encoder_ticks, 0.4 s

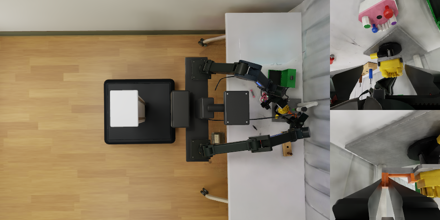R joints 11 156 123 -24 -33 -38, 588 -38 78, 36 61 -71, -86 51 0, 10. L joints -20 121 66 4 16 24, 453 45 98, 49 -44 -75, 72 69 7, 84. Camera -266 -50 1983, 2 2 -100, 100 1 2
2171,3820,3447,1773,1674,1616,10,1819,3429,2800,2090,2226,2317,84

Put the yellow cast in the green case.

2170,3821,3448,1772,1672,1616,0,1791,3433,2761,2255,2153,2152,84
